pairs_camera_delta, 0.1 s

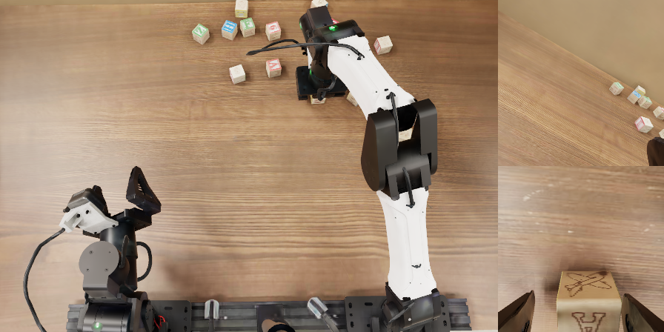R 156 -166 970, 2 22 97, 100 -8 -1, 54. L -240 31 753, -17 -88 45, 86 -35 -37, 91. Camera 893, -1 -31 -95

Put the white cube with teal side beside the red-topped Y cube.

R: position x=+3 y=+2 z=+3 rotation rx=-0.7 ry=-0.9 rz=+0.3 grip=+1 | L: position x=+0 y=+0 z=+0 rotation rx=+0.1 ry=+0.0 rz=+0.0 grip=+1
